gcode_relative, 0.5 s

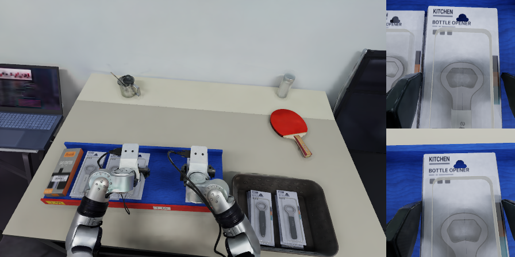R 391 -34 122, 74 4 -67, 4 -100 -1, 68. L 368 164 103, 62 6 -79, 6 -100 -3, 67. Camera 23 -37 774, 63 4 -78, 9 -100 3

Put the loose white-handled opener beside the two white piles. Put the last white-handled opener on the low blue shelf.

T1 G91 G1 X10.2 Y34.5 Z-8.2 A-0.3 B2.5 C0.1 S62.6
T2 G91 G1 X0.4 Y0.0 Z0.7 A0.1 B0.1 C-0.2 S62.6
